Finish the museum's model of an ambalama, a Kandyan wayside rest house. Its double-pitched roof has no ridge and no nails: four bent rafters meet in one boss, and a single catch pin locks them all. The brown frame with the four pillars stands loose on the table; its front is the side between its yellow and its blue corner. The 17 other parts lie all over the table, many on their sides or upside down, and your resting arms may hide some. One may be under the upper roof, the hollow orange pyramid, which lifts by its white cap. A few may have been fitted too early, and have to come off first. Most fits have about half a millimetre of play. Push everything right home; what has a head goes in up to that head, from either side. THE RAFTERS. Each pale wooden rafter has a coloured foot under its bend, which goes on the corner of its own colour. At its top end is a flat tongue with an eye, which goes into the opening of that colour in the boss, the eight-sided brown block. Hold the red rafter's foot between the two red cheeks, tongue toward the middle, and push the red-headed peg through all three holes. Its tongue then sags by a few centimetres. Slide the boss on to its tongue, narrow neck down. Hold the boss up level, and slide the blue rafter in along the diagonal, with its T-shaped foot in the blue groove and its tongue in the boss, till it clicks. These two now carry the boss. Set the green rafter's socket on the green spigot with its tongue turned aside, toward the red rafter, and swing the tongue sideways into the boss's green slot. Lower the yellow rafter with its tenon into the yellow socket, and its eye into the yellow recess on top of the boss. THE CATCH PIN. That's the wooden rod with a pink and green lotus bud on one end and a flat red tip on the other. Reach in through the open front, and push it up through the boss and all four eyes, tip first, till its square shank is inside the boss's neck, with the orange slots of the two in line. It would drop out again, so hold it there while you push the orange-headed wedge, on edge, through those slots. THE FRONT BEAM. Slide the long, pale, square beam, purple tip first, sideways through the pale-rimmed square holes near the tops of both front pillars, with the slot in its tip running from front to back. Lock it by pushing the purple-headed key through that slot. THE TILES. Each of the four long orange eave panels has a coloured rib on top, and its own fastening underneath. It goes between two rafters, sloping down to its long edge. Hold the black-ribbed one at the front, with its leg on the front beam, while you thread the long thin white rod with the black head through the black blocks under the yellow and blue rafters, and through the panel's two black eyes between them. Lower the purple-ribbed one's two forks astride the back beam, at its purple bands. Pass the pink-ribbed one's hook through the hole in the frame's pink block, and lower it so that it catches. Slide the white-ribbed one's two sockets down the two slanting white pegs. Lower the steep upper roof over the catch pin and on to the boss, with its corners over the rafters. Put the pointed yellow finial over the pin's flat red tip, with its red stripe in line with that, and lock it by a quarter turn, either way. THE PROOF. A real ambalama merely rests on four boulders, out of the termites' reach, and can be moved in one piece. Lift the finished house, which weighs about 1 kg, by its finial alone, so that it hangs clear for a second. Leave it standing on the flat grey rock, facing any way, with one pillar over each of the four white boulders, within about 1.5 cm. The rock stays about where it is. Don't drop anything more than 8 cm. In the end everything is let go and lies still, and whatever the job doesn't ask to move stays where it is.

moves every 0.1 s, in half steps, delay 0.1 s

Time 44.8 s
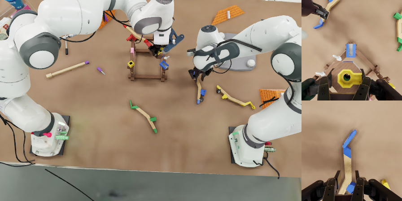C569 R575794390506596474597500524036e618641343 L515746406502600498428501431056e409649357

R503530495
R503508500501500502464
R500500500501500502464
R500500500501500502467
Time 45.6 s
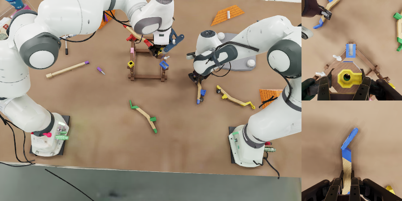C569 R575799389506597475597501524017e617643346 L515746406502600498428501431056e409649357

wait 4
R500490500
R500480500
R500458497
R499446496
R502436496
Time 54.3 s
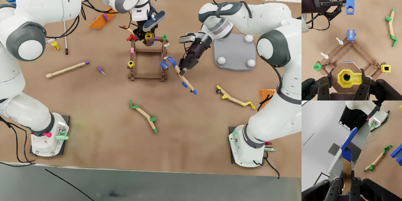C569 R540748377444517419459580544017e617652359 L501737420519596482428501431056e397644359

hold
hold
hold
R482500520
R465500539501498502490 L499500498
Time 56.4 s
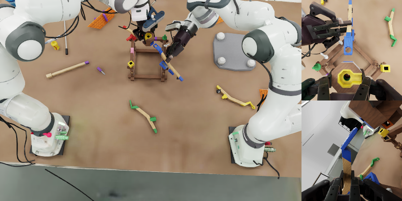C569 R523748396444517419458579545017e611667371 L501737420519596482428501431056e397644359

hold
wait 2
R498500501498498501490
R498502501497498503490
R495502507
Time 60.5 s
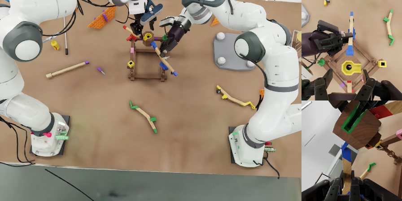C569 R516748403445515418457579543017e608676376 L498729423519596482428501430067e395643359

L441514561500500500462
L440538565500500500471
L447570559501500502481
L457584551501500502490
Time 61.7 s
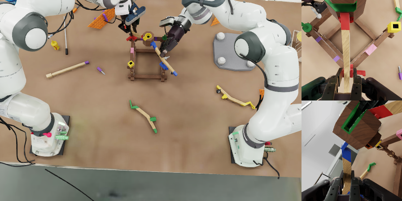C569 R516748403445515418457579543017e608676376 L480755442518597482428500430027e393649369

L501506502
hold
L501500502503500500472
L501500502503500500472
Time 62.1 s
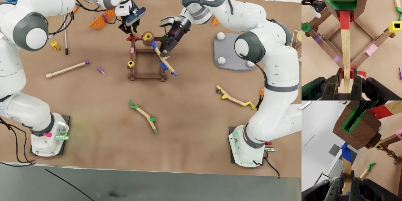C569 R516748403445515418457579543017e608676376 L480756442518597482428500430026e393650370

L499500498500500500475
L497500500500500500485
L497498500500500500488
L497500500500500500488
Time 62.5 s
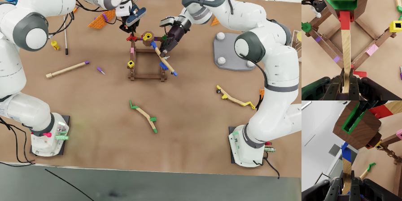C569 R516748403445515418457579543017e608676376 L480756442518597482428501430012e394649369

L497500500500500500488
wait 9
R500498500
R497498503
R494500508
R490500510
R492502512
R492502512
R490502513502500499490
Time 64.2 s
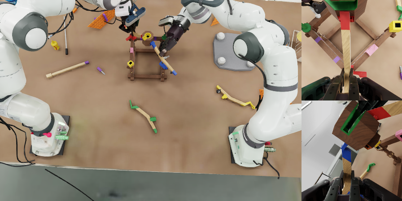C569 R515748404445515418457579543017e608678376 L480756442518597482428501430012e393649369

R489502515
R489502515
R492502509
R495502507
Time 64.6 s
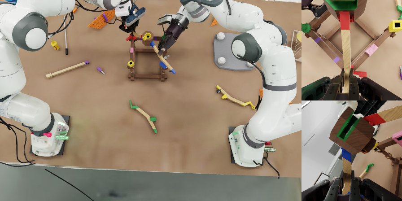C569 R513748406446516417457579543017e607679377 L480756442518597482428501430012e393649369

R497502505
R497502505
R495502504
R495502504
R495502504
R495502504
R495502504
R494502502502506499490 L507500502500506500490
R493500498500510500490 L509500505500510500490
R491500495500514500490 L514500507500512500490
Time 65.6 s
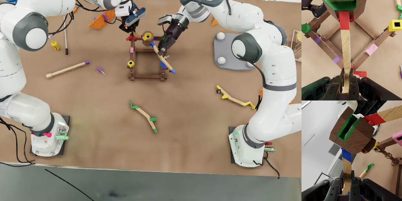C569 R513748406445516418458579544017e607679377 L480756443517597482427501432012e394650370

R491500495498516501490 L515500509499512498490
R491500495500514500490 L515500509499512498490
R492500499501510502490 L511500507498508501490
R492500499501510502490 L511500507500508500490
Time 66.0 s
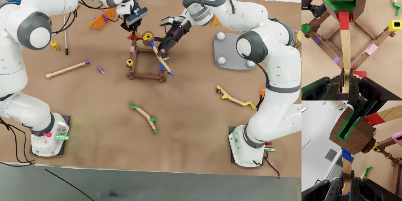C569 R512748405438516423462580547017e609673374 L482756444516597481421500438012e395652372

R490500498498512501490 L511500507500510500490
R492500499500508500490 L507500505499506498490
R494500499 L504500502
R496500501
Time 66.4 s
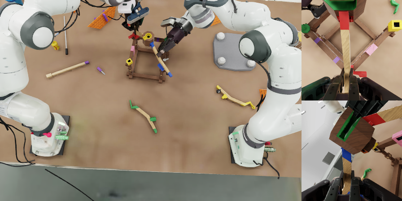C569 R512748404434516426464579549017e610669372 L484756445514597480418500442012e396654374

R496500501
R497500503
R497500503
R496500501
R496500501
R496500501
R496500501
R496500501
R497500503
R497500503500502500514 L500500500500500500516
R497500503500502500510 L500500500500500500516
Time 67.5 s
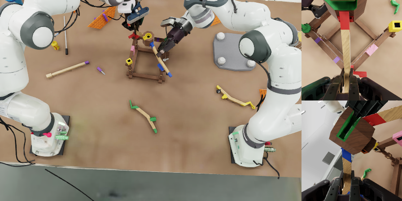C569 R511748404434516426464579549017e610670372 L484756445515597480418501442012e396654374

R497500503500502500510 L500500500500500500516
R503498497 L494500502501500502507
R504500499 L494498502
R504500499
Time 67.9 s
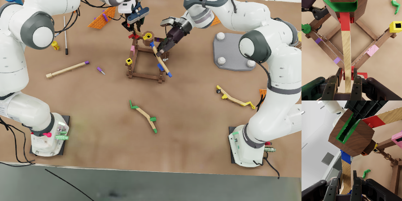C569 R510748405433516427465579550026e610670372 L484756445516597479419501442028e396655374

R503500497
R503500497
R503500497
R504500499
R504500499
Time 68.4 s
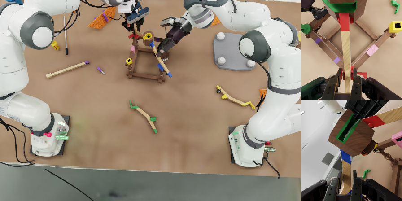C569 R511748405434516427465579550026e610670372 L484756445515597480418501442027e396654374

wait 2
R511498507 L497490503
R518496516 L497478505
R526492525 L495464509
R527492530 L495460509
R529494533 L493456511
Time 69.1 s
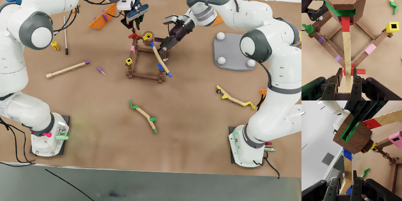C569 R514747407433516427465579550026e611670373 L483752446515597480418501442027e396653373

R533494537 L495452509
R535494536 L495452509
R532492533 L495454509
R517496517 L497476505
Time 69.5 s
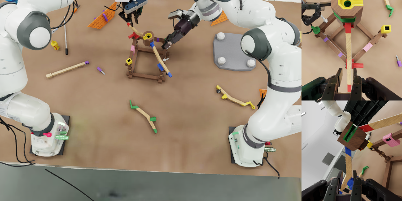C569 R521746416433516427465579550026e614673376 L482741448515597480419501442027e395652372

R504500505 L500494500
R496504498 L503504497
L503502500
hold
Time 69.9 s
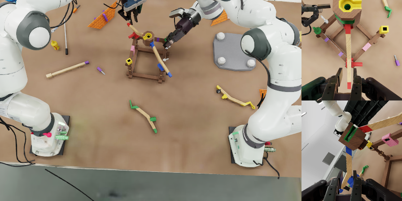C569 R523745417434516427464579549026e615674376 L481739449514597480418500442027e395652372

hold
hold
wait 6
R512482495507496499500 L489500486499500498508
R523464494514494499500 L474498472497498500508
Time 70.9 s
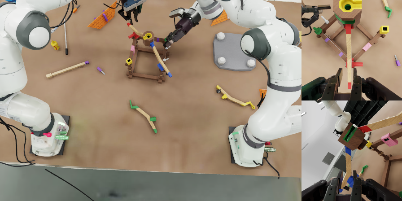C569 R523745417434516427464579550026e615672376 L481739448515597480418501442028e394651371

R545424486529492497500 L443498440497494497506
R560404479539490497500 L427498418496494495500
R564392474547486495500 L422510396495492494500
R555396473549486493500 L434516394495492494500
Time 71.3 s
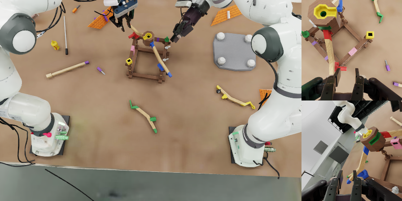C569 R533729415440535428461566564026e618658365 L470739435518596477421500439035e387642360

R545404473550484495500 L450526389495492494500
R541406474551484497500 L454528388495490494500
R531408477552484494500 L470536388495490494500
R523412478552484494500 L480542387495490494500
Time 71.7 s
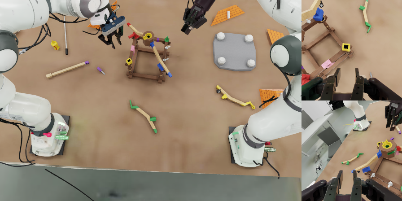C569 R542706410450563440454539579026e622642344 L459744412524593473425500434035e382633340

R511418478551484497500 L499550389495490494500
R505422478551484497500 L509554391496490493500
R492428478553484495500 L523558396496492493500
R482430478553484495500 L530560398495492494500
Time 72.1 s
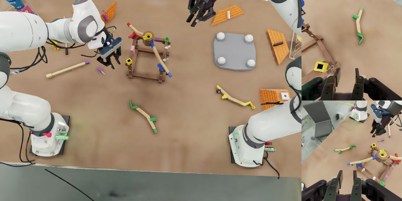C569 R544687406459584464444509583026e624634324 L459755388530591471430500429035e380630327

R469436479553484495500 L543562405495492494500
R465438480553484495500 L550566410495492494500
R450442477551484497500 L558570413495492494500
R443446475551486497500 L563568420496492495500
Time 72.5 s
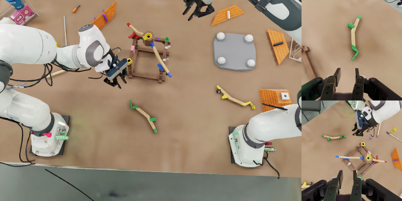C569 R536672401465593495434479572026e626632308 L468769367535588469434500425035e383631327

R441460479546488496500 L560558435496494495500
R442470480539488497500 L555552447496494495500
R457482489526492497500 L541536469499496496500
R471486493519496498500 L529524476
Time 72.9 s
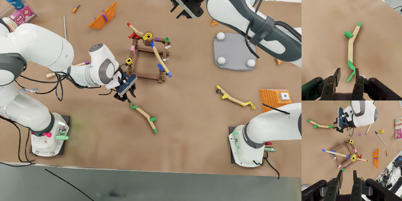C569 R523663396466592521427460555026e627632298 L480781354539586468437499422035e391634337

R490494498509498498500 L514508489
L504502499
R504504502
hold
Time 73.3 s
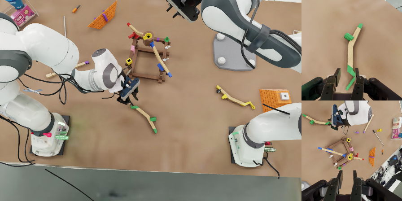C569 R521661396467591526426458552026e626632297 L482783352539587469437500422035e395636341

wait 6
L513524487
L525548474
L528554474
L524546482
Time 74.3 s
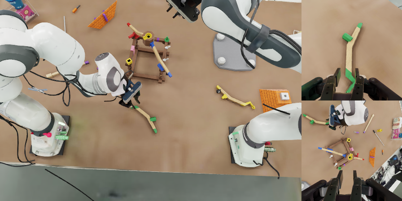C569 R521661396467591526425458552026e626632297 L485789348539586468437499422035e399639347

L523542484
L519538485
L515526490
L507504499500500497464
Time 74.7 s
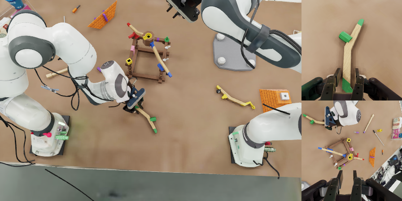C569 R521661396467591526425458552026e626632297 L489798345539586468437500422035e406647356

L502500499502500499464
L498500501502500499468
L500498500500500500477
L500498500500498500483
